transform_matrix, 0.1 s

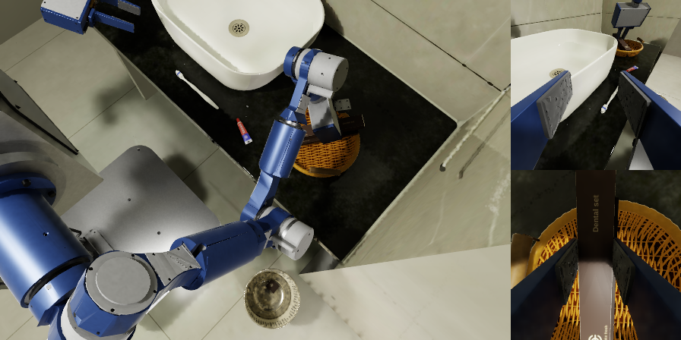R 622 -335 67, 34 -27 -90, -61 -79 0, 30. L 432 184 180, 54 -77 -34, -82 -58 0, 45. Base. Camera 216 -459 820, 23 23 -95, 71 -71 0
right matrix: 0.713 -0.612 0.341 0.622 -0.551 -0.791 -0.266 -0.335 0.433 0.002 -0.901 0.067; gripper: 0.030
left matrix: 0.197 -0.817 0.542 0.432 -0.275 -0.577 -0.769 0.184 0.941 0.002 -0.339 0.180; gripper: 0.045
base: 0.000 0.000 0.000

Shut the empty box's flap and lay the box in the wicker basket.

right matrix: 0.713 -0.613 0.340 0.622 -0.552 -0.790 -0.266 -0.335 0.432 0.002 -0.902 0.064; gripper: 0.000
left matrix: 0.197 -0.816 0.543 0.432 -0.276 -0.578 -0.768 0.185 0.941 0.001 -0.338 0.180
base: 0.000 0.000 -0.001
